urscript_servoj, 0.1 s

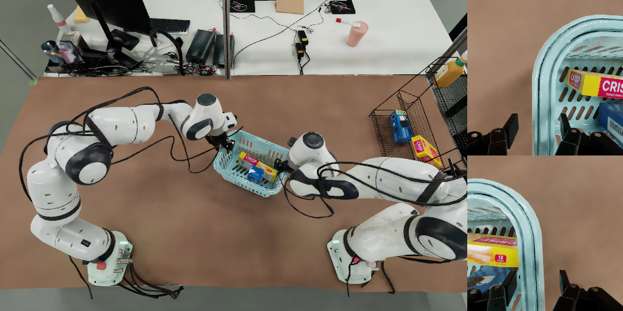R joints 31 -17 13 -160 11 150 63, 285 -248 143, 4 10 -99, -46 -88 -11, 56. L joints -24 26 -26 -108 5 134 -26, 417 30 140, -7 -13 -99, -40 -90 15, 57. Camera -157 -12 1258, 44 -1 -90, -1 -100 0
servoj([0.5378, -0.2973, 0.2339, -2.7903, 0.1898, 2.6106, 1.0919]) # right
rq_move(95) # right
servoj([-0.4219, 0.4577, -0.4595, -1.8782, 0.0849, 2.3453, -0.4617]) # left
rq_move(93) # left

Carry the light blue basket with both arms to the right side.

servoj([0.5313, -0.3520, 0.2291, -2.7871, 0.2067, 2.5787, 1.0603]) # right
rq_move(85) # right
servoj([-0.4248, 0.4234, -0.4593, -1.8677, 0.0888, 2.3071, -0.4745]) # left
rq_move(86) # left
